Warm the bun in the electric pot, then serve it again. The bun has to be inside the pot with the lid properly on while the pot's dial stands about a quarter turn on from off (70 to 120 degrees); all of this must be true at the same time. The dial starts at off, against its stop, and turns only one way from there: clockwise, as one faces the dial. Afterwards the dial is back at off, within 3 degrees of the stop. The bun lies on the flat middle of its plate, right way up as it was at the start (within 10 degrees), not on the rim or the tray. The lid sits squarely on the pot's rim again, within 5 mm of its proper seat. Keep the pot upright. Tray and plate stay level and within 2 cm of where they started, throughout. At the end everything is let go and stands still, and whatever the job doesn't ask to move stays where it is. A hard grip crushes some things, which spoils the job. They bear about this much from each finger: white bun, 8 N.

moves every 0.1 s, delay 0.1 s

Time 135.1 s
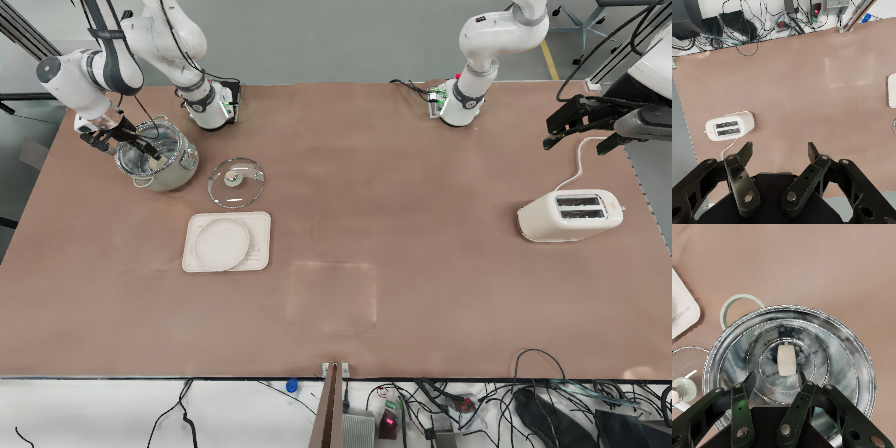C571 R327707390504600499412504547066e355568478 L606609321501600497401502513084e623568437

R486500501501500504500
R487500501501500504500
R490500501501501503500
R493499500
R497499499
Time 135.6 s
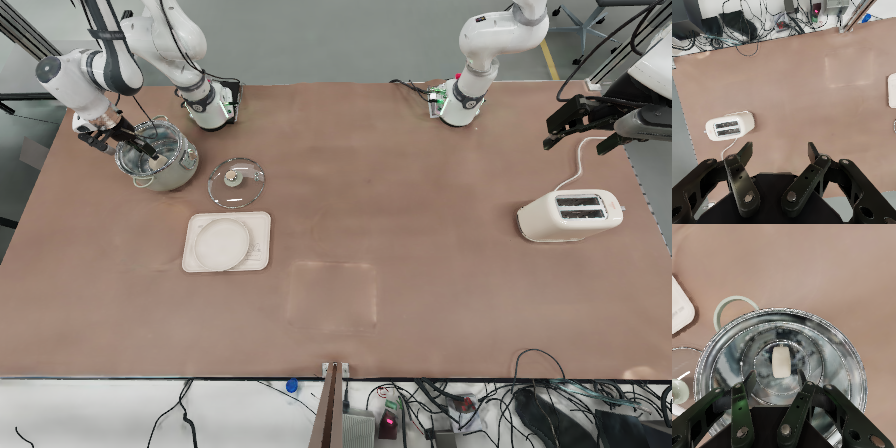C571 R324708390501600500411501546066e355568478 L606609321501600497401502513084e623568437

hold
hold
hold
hold
hold
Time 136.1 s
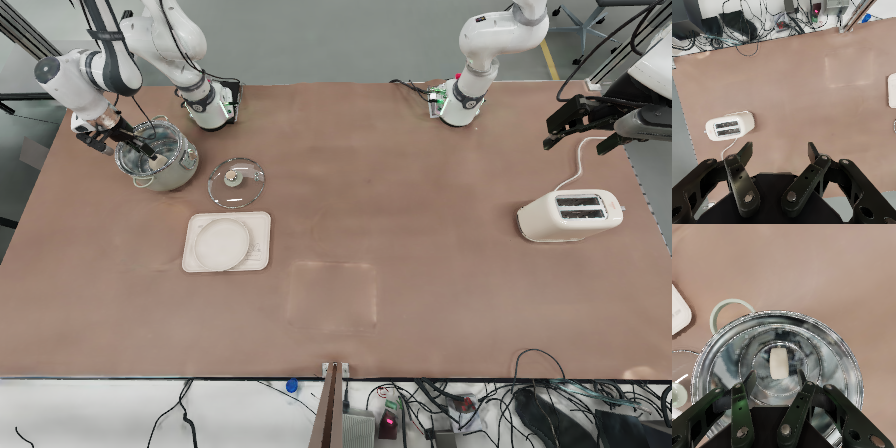C571 R323708390500600500412500547066e355568477 L606609321501600497401502513084e623568437

hold
hold
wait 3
R500507500500499500500
R499514500
R499521500500498500500
